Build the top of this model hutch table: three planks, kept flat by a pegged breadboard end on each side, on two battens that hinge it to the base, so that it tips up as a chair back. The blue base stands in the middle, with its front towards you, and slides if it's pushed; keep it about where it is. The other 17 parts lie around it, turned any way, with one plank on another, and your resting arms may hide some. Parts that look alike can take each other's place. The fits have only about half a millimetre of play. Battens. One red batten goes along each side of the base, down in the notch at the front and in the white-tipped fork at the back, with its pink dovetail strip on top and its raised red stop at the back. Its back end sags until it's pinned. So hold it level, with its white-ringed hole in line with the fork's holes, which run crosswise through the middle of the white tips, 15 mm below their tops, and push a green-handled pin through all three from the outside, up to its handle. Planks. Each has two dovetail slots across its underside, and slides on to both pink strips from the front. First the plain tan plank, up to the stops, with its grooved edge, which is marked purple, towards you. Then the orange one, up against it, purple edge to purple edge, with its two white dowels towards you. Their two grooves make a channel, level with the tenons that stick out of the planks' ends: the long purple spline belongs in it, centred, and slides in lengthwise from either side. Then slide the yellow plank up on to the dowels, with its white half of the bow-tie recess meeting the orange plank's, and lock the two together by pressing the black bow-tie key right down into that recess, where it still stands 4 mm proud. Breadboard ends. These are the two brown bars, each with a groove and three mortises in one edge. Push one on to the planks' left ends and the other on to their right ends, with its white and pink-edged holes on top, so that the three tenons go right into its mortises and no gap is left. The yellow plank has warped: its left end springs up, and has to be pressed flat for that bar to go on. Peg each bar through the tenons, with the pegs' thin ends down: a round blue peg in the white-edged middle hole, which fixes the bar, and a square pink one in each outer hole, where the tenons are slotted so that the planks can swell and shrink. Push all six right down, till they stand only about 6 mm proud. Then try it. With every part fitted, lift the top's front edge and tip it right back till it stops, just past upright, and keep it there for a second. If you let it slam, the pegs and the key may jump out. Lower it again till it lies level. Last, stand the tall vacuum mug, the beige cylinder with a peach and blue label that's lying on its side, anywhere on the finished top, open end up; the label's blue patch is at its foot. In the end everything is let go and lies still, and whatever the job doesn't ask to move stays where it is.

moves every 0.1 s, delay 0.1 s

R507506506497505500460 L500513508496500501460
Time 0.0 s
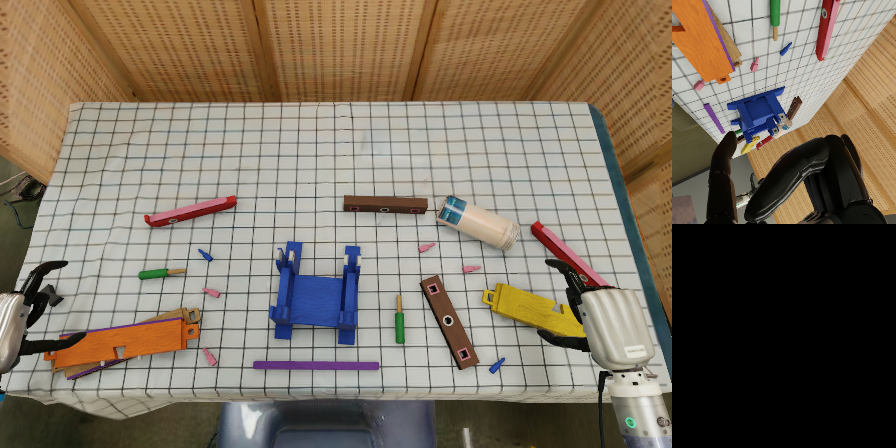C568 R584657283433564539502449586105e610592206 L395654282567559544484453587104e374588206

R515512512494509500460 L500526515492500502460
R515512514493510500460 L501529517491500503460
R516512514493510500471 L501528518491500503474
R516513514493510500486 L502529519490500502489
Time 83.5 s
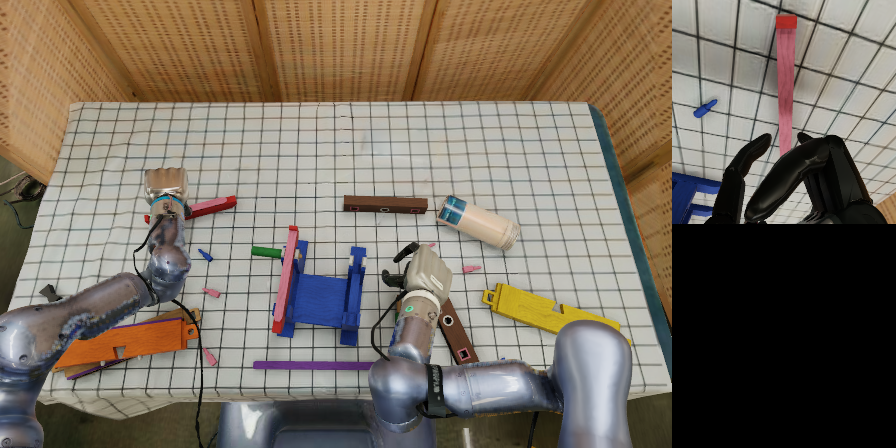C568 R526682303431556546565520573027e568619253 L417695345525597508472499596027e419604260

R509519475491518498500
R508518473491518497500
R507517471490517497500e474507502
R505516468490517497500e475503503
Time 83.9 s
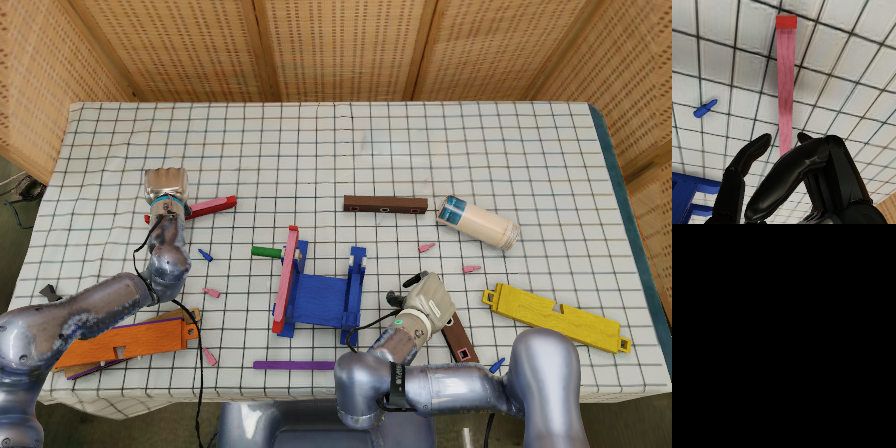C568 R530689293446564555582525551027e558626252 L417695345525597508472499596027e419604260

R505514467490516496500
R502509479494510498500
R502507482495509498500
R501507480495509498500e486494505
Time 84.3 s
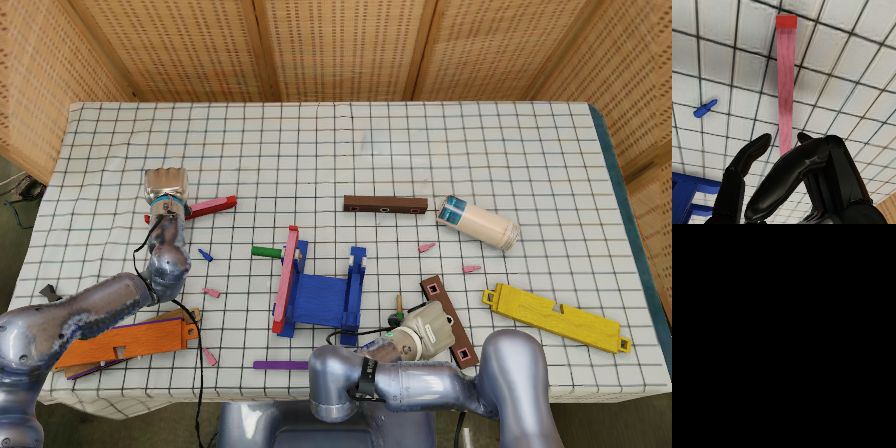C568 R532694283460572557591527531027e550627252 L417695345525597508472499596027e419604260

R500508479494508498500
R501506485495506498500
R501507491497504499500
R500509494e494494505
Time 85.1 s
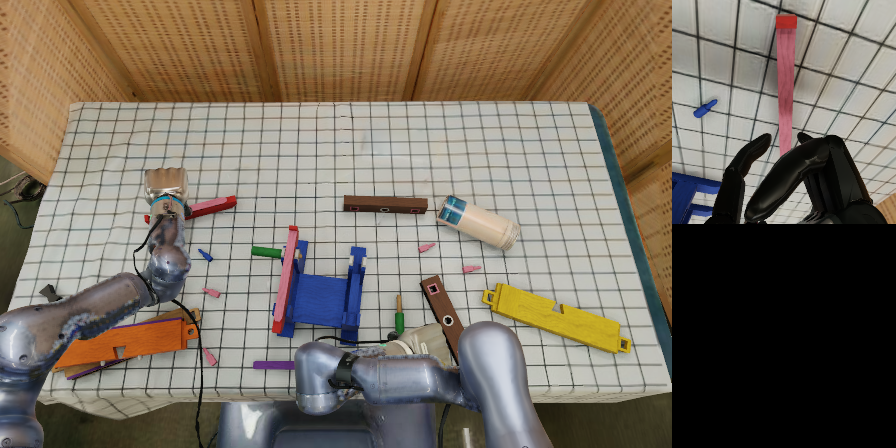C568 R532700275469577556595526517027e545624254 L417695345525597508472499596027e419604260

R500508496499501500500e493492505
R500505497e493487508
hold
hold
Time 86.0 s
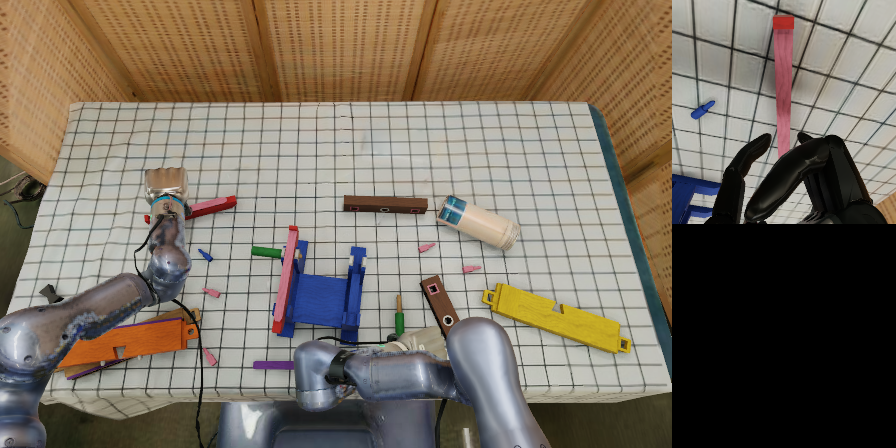C568 R532704274470578555595526515027e542622256 L417697345525596508472499596028e420606260

R499508500e492492504 L500512498
R499506500e491489506 L500512500
R500505500 L500512498
R500504500 L501510499
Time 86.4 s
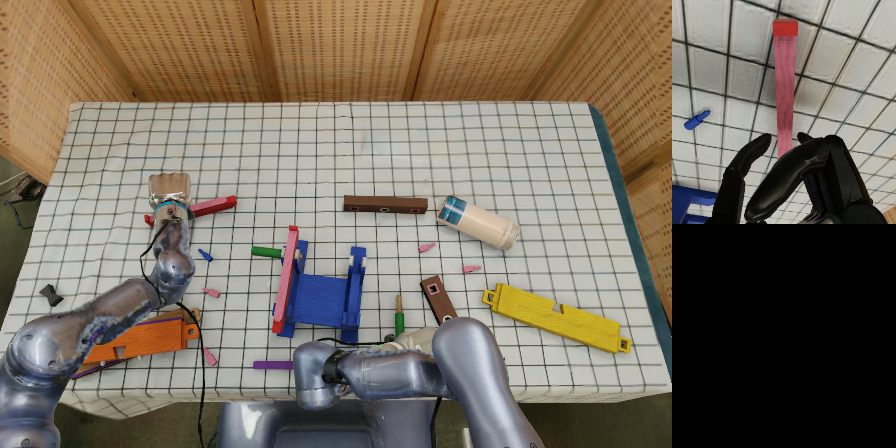C568 R532708274470578555595526516027e539621256 L417701345525596508472499596028e422610259

R500505499 L500509499
R499504499e494494503 L501506499
Re494491504 L501506499
L500507500
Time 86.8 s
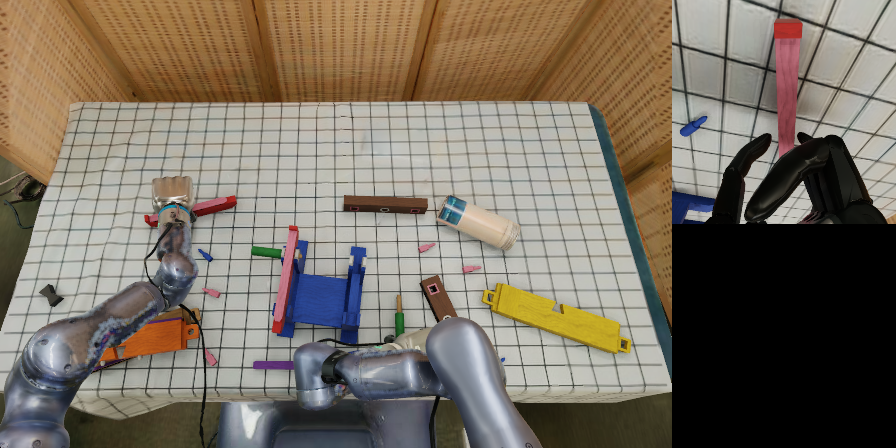C568 R532709274470578555595526516027e538620256 L417704344525596508472499596028e424613258

L501507500
L502505500
L502504500
L502503500
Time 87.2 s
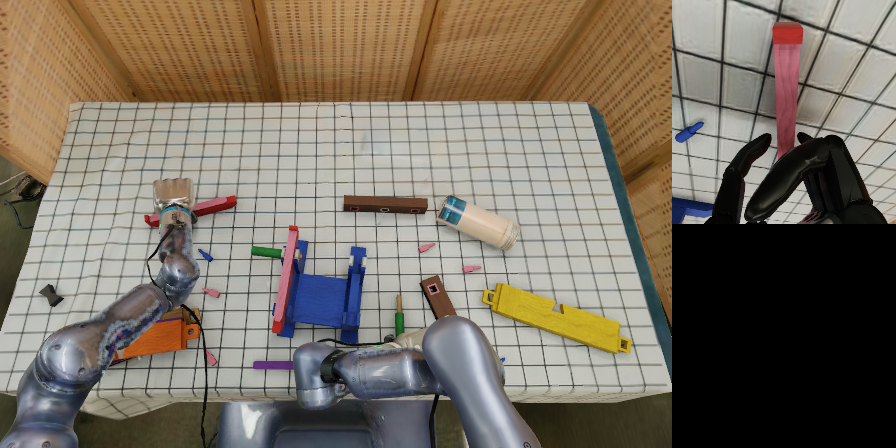C568 R532709274470578555595526516027e537619257 L417706344525597508472499596028e426616257

Re497495502 L502501500
Re497495502
hold
hold
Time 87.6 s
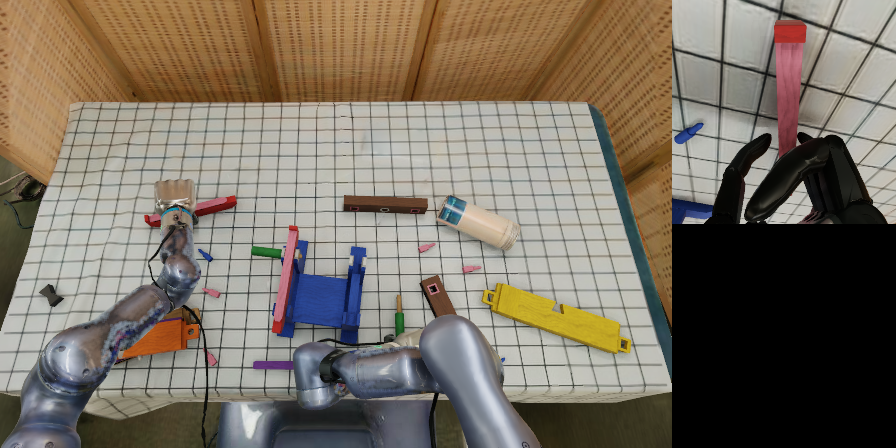C568 R532709274470578555595526516027e537618257 L417707344525596508472500596028e426616257

hold
R500500500500500500475 L500499501500500501470
R500500500500500500475 L500500501500500501470
R500500500501500500491 L501500500500500500491
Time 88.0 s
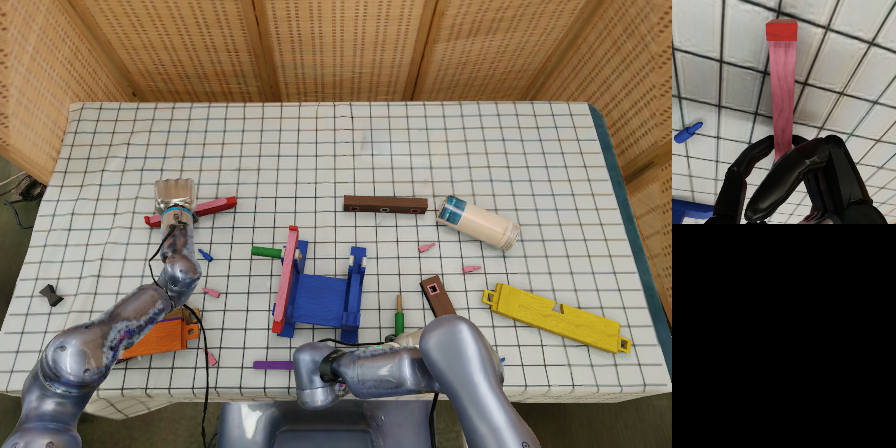C568 R532709274470578555595526516018e537618257 L417707345524597508472499596015e426616257

R500500500501500500493 L501500499499500500490
R500500499500500500493 L500500500499500500490
R500500499500500500493
hold
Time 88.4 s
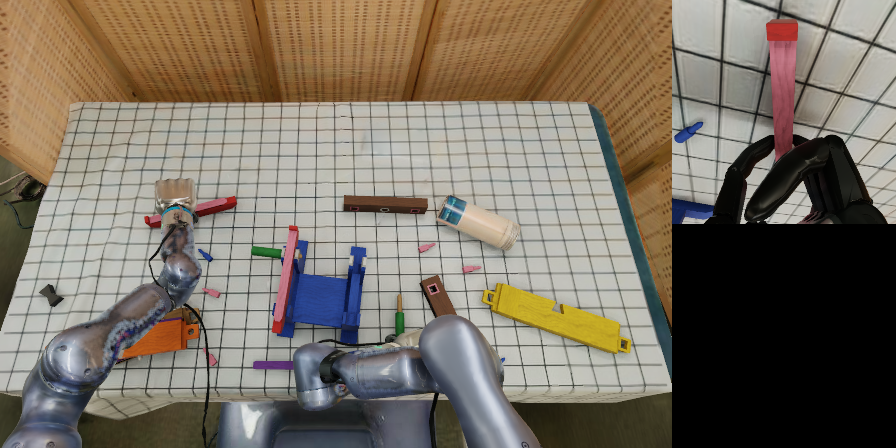C568 R532709274470577556595526516018e537618257 L417707345524597507472500596015e427616257

hold
hold
hold
hold
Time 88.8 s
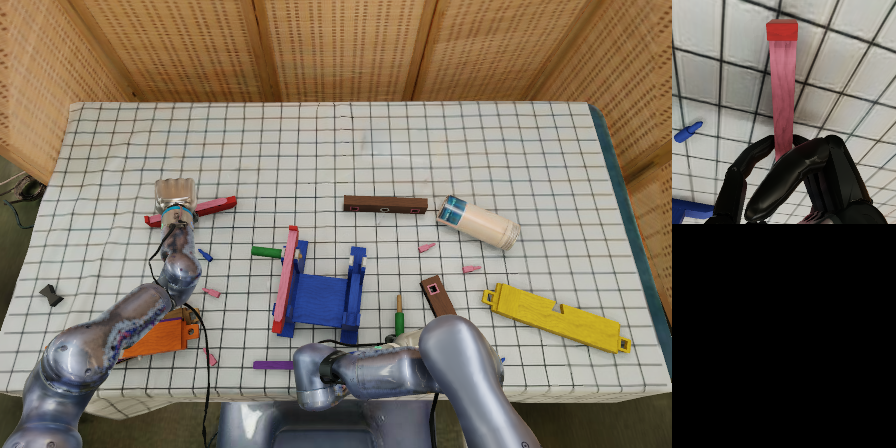C568 R532709274470577556595526516018e537617258 L417707345524597507472500596015e426616257

R500488500 L499490500
R500476501 L497478500
R501465506500495500490 L494464505504507501490
R502461508500490500490 L494457509507513502490
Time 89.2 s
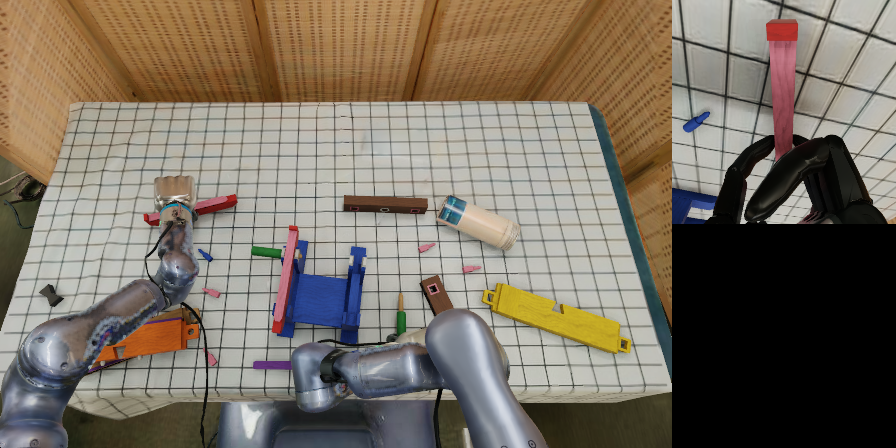C568 R532701275469577555595526518018e539613260 L418699345526596508476498597015e420609258

R503471511500484500490 L496460508506517504490
R503483513500481500490e512474508 L499463507506518504490
R505490514501480500490e512477506 L504467504506518503490
R504492515501480500490 L506470502505518502490
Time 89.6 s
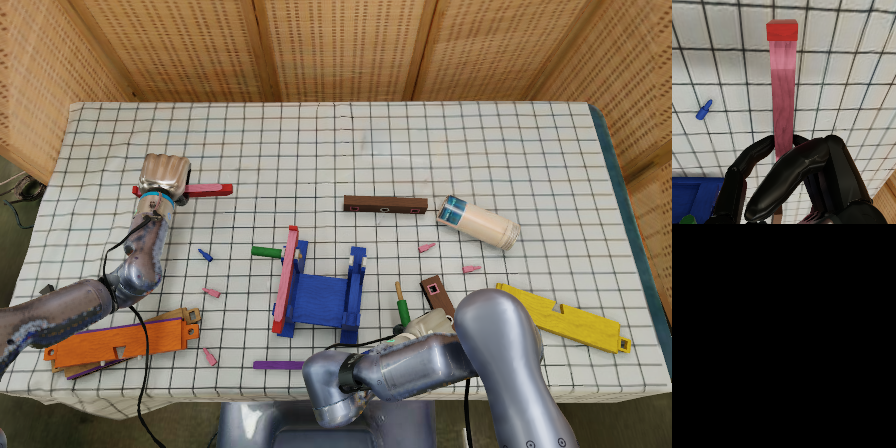C568 R533693279458578547589525538018e544604263 L419686348524596510498490599015e409599257

R504494514500480500490 L512472499505519501490
R504495514500480501490 L513474497505519502490
R504495514500480501490 L518477494504519502490
R505495514501480500490 L520478493504518502490
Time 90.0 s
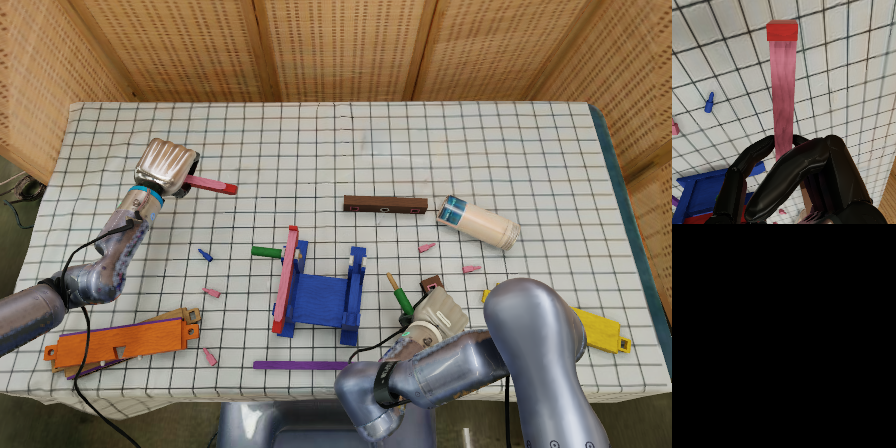C568 R535690284446578533574525562018e550597264 L426675348526596510526483595015e400593253

R505494513501481500490 L523481490503518502490
R505495512500482500490 L525483489503518501490
R503497508500488500490 L516489493502512501490
R502497508500489500490 L516491492502511502490
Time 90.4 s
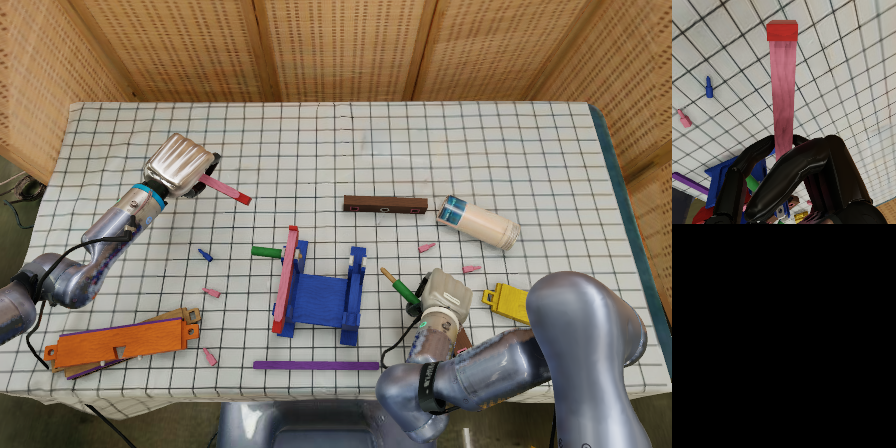C568 R537688290439578518555525580018e559589264 L437667344528596507550479584015e396589250

R502497509500486500490 L524490489502513502490
R504496510501488500490e520490495 L524491490502513502490
R504497508500488500490 L524493488501513501490
R503496509500486501490 L525494485501514502490
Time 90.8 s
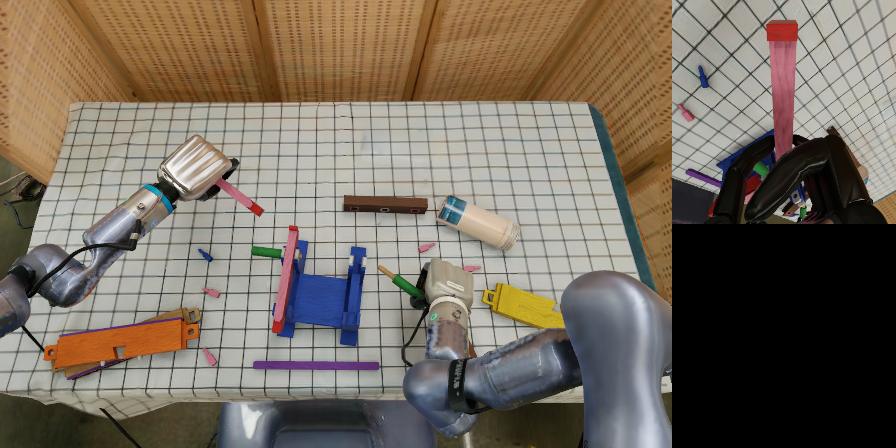C568 R537687293438578507541524588018e564586263 L446664340528596504562479575015e397587251

R503496509500487500490 L524494486501513502490
R503497508500488500490 L525496485501512501490
R503496510500487500490 L527497483500513501490
R505496511501487500490 L528498482500513501490
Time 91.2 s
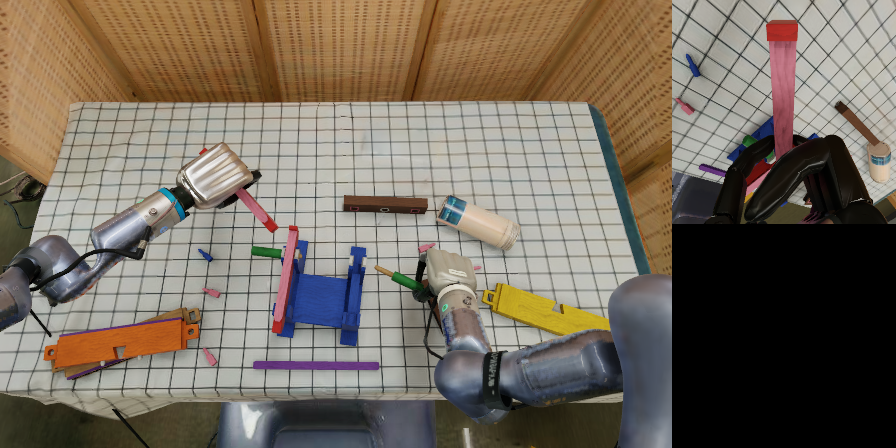C568 R538686296437578495524525594018e571581260 L457662333527596499575479563015e400583253

R504497510501488500490 L528499483500513502490
R504497509500487499490 L528501480499513502490
R504496510500487499490 L530501480499513502490
R503497507500492500490 L518502487499508501490
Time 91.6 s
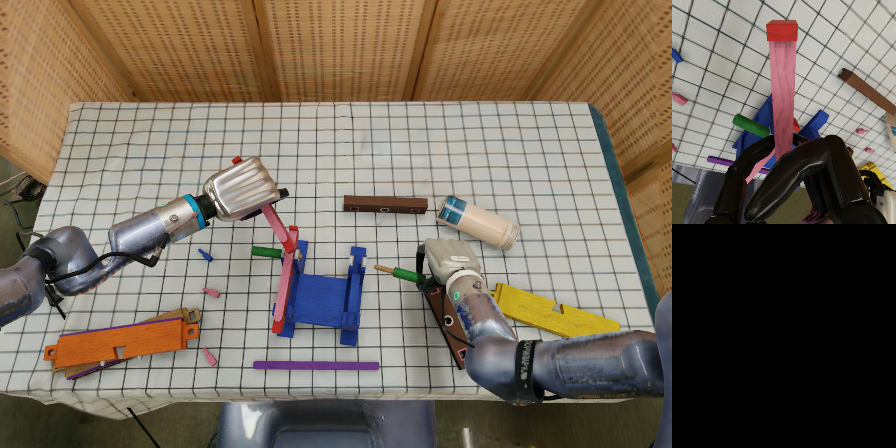C568 R539684300439578484506525597018e576577257 L469662326524597493586482548015e404581256

R499500506500494500490 L519503486499508501490
R494500507500492500490 L523504482499511502490
R493499509501491500490 L530503478499513502490
R496499506501495500490 L529505479499513503490
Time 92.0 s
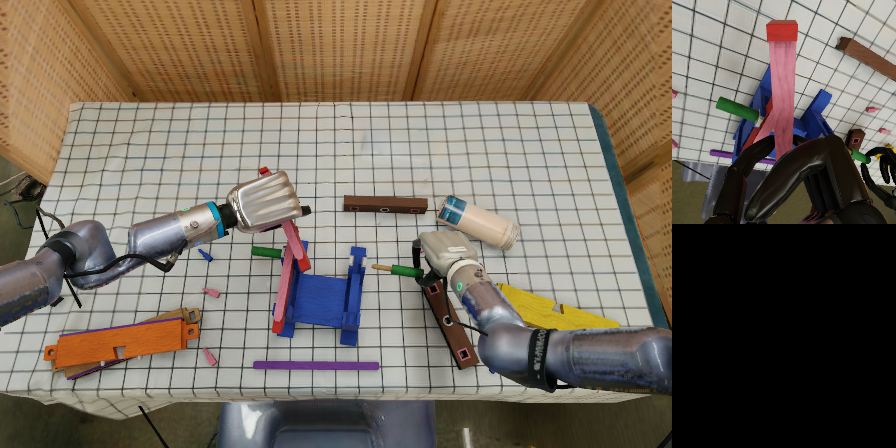C568 R538684302442578476494525597018e578575255 L480663319521597488593484534015e410580259

R499499503 L528506478498513503490
L529506477498513503490
L517504486499508502490
L517505485499508503490
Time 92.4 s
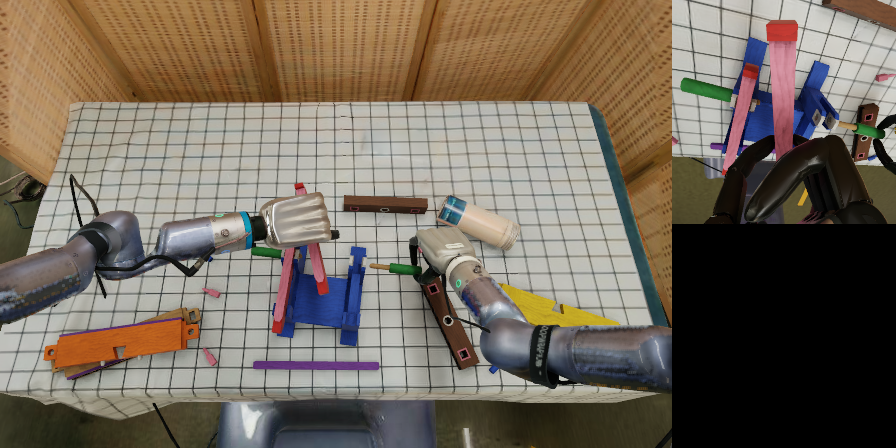C568 R537684303442578476493524597018e578575255 L490665311515597483598488519015e417579262

L521508482498510504490
L528509476498513504490
L516506486499508502490
L514506487499507502490
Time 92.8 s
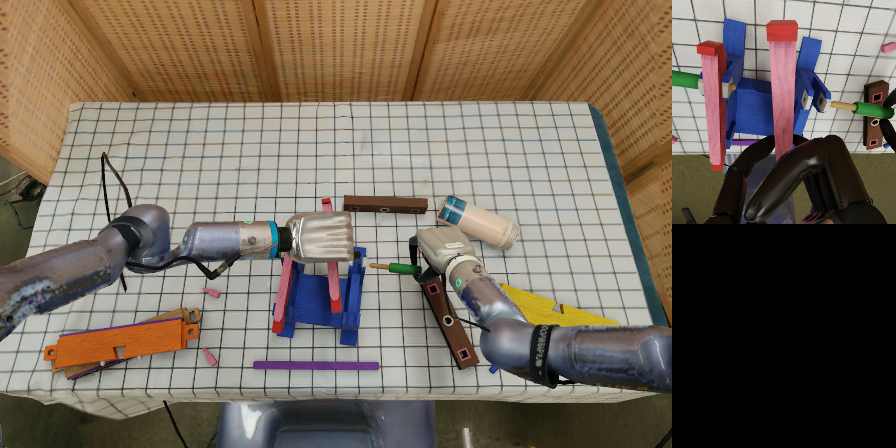C568 R537684303442578476493524597018e578575255 L498667304508597479600493507015e424579264

L514508486499508504490
L518508482499509504490
L514506487499507503490
L509505491499505502490
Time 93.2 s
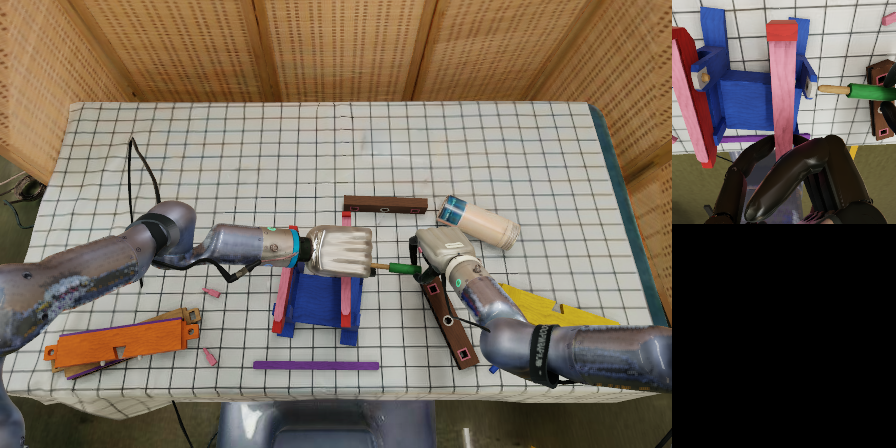C568 R537684303442578476493524597018e578575255 L504670299502597477600497497015e430580265

L506506493499504502490
L504508494499503501490
L504507495500503501490
L503507496
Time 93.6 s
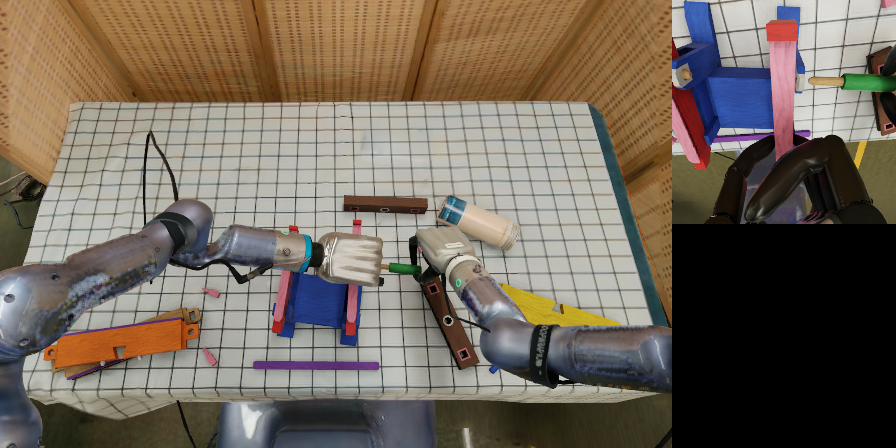C568 R537684303442578476493524597018e578575255 L507672296499597476600499491015e434581266

L503506496499502501490
L503506497
L503505497500502501490
L501504497
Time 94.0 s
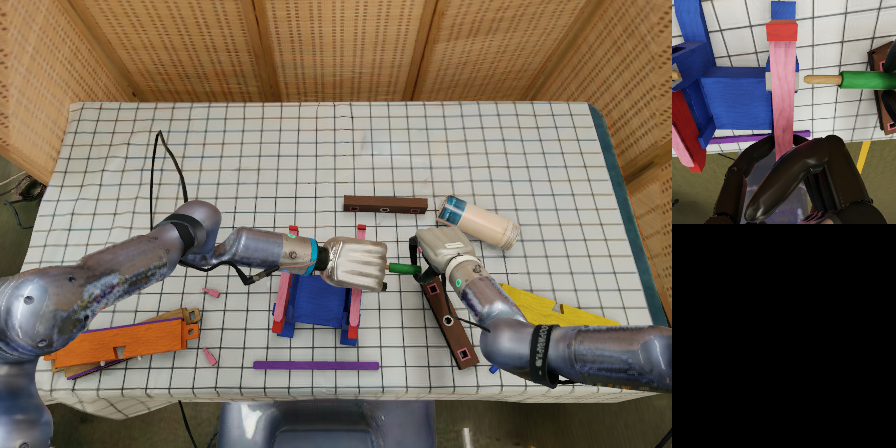C568 R537684303442578476493524597018e578575255 L509674295497597476599500489015e436583266

L499502499
hold
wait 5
L497503500
L495505501499501501490
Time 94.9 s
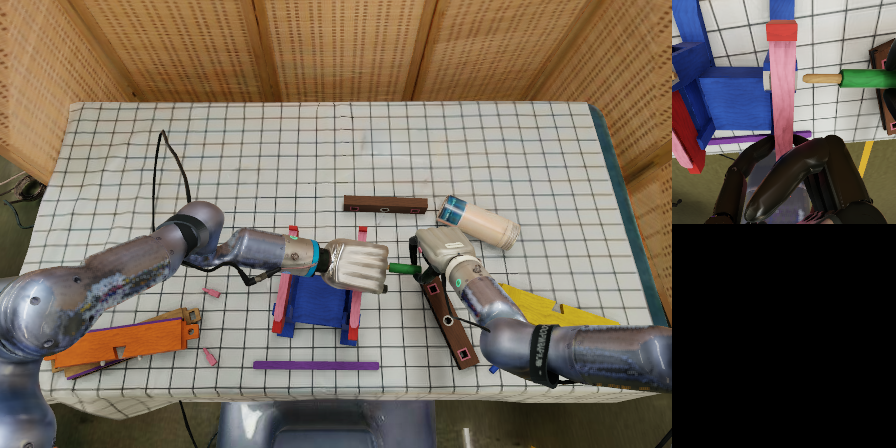C568 R537684303442578476493524597018e578575255 L509675295497597475599500488015e436584266

L496504501
L499504501
L500506500
L500505499
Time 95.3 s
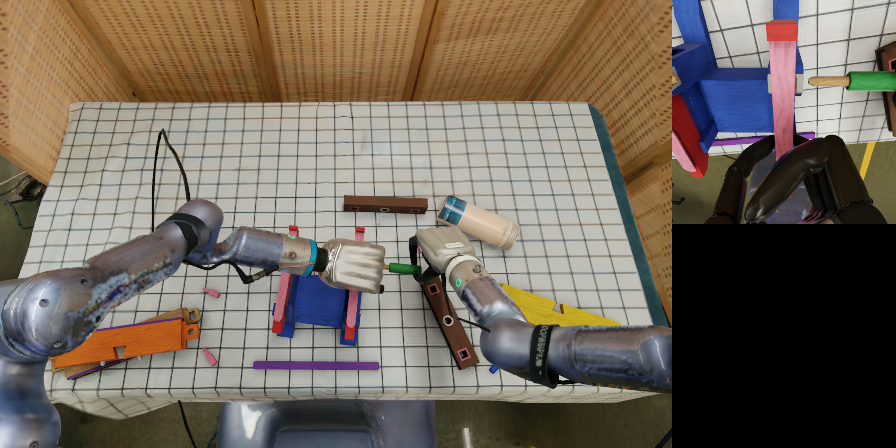C568 R537684303442578476493524597018e578575255 L508677295496597475599501487015e437585266

L499505500
L499507501
L499506501
L499503500
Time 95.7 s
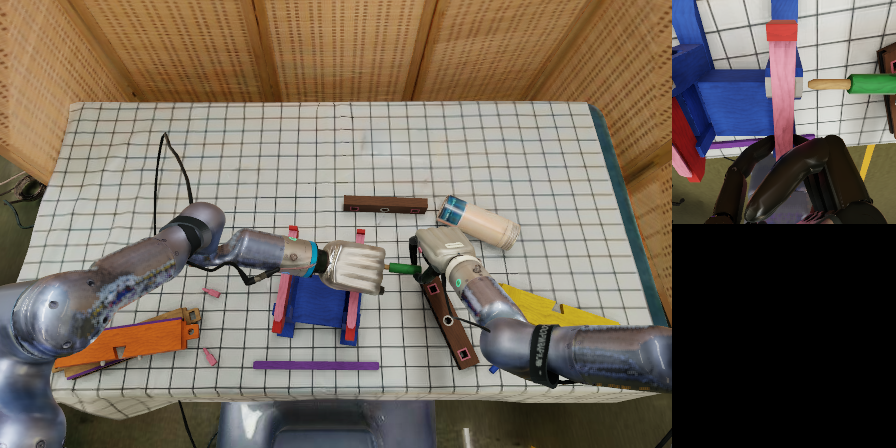C568 R537684303442578476493524597018e578575255 L508679295496597475599501487015e437587266

hold
hold
L499504500
L499507500
L499508500
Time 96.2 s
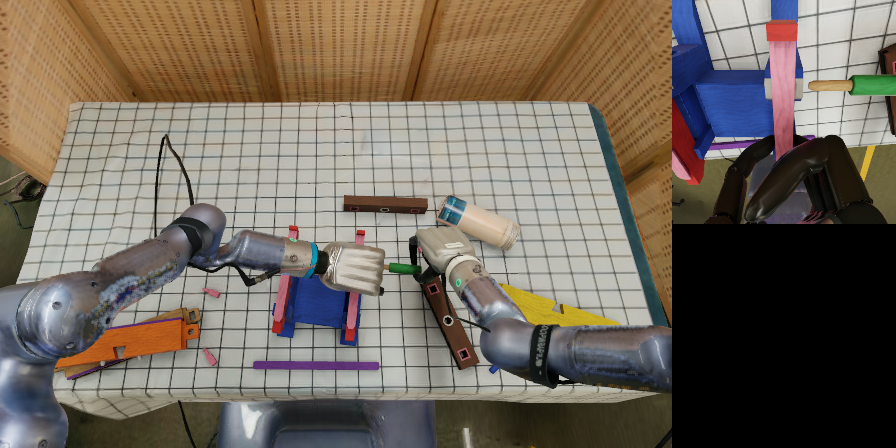C568 R537684303442578476493524597018e578575255 L508680295496597475599501487015e437588266

L499508500
L499508501
L499509500
L499506500
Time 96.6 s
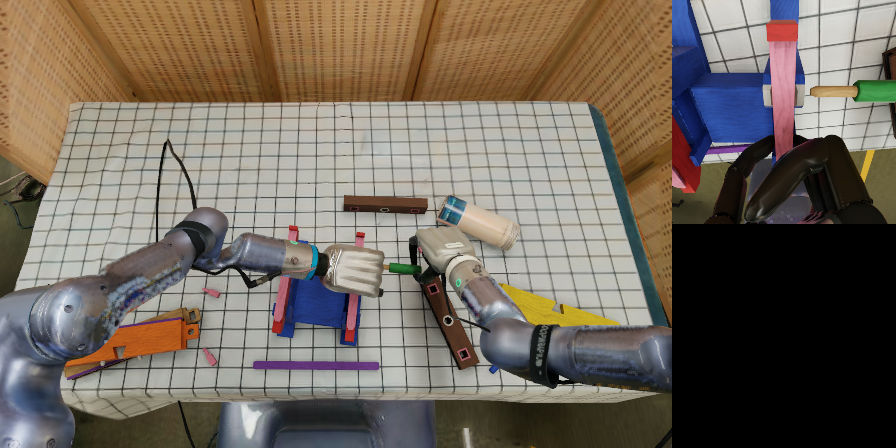C568 R537684303442578476493524597018e578575255 L508683295496597475599501487016e438591266

L499503500
hold
hold
hold
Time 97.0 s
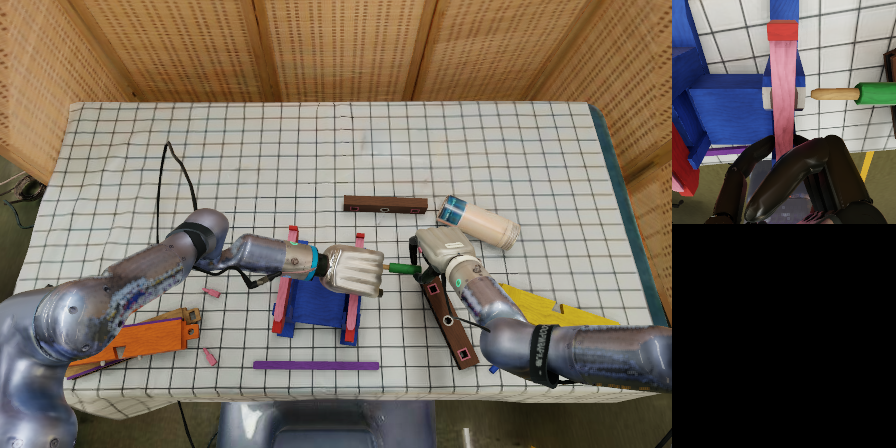C568 R537684303442578476493524597018e578575255 L508683295496597475599501487015e438592266

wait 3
R498501500500501500490 L499502500
R497502500500502501490 L499503500
R493502500 L499502500
R491501500
R490500501
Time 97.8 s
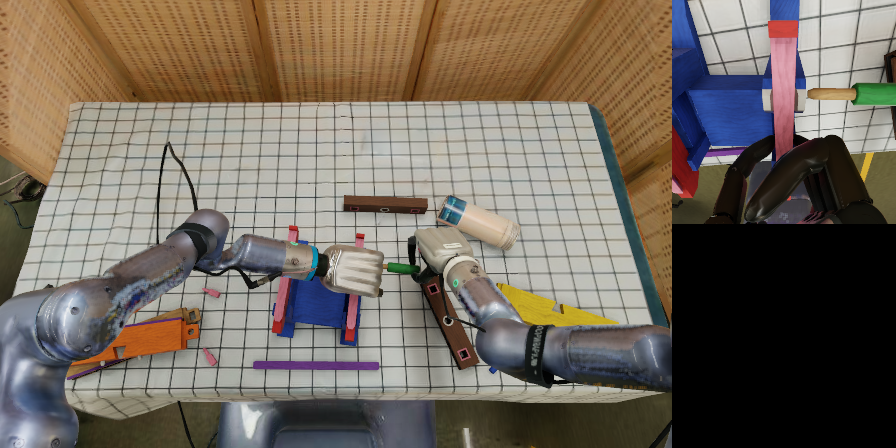C568 R536685303441578477494524597018e577576256 L508684295496597475599501487015e438592266

R490500501
R492501501
R492500500
R491500500
